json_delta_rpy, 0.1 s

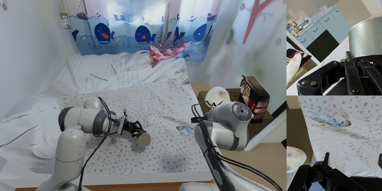R 354 -356 383, 47 1 -88, 1 100 2, 87. L 434 -35 130, -37 -93 0, -70 27 -66, 6. Camera -115 -17 1072, 70 -1 -71, 0 -100 1

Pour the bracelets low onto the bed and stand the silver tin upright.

{"left": {"position": {"x": 0.0, "y": 0.1, "z": 6.1}, "rotation": {"roll": -1.3, "pitch": -3.7, "yaw": 0.1}, "grip": 0.00}}
